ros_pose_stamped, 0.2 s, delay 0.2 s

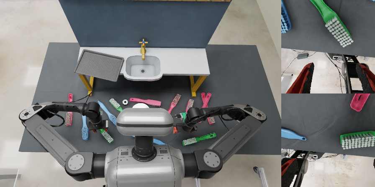R 185 -247 145, -14 3 -99, 8 -100 -4, 97. L 196 242 149, -24 -1 -97, 10 -100 -1, 54. Camera -17 24 1172, 41 -2 -91, -2 -100 1
right_pose: {position: {x: 0.1849, y: -0.2470, z: 0.1448}, orientation: {x: -0.997, y: -0.043, z: 0.068, w: 0.017}}
right_gripper: {position: 0.0974}
left_pose: {position: {x: 0.1958, y: 0.2417, z: 0.1492}, orientation: {x: 0.991, y: 0.050, z: -0.120, w: 0.001}}
left_gripper: {position: 0.0544}

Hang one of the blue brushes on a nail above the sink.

left_pose: {position: {x: 0.3060, y: 0.2597, z: 0.1234}, orientation: {x: 0.976, y: 0.209, z: -0.066, w: -0.004}}
left_gripper: {position: 0.0530}
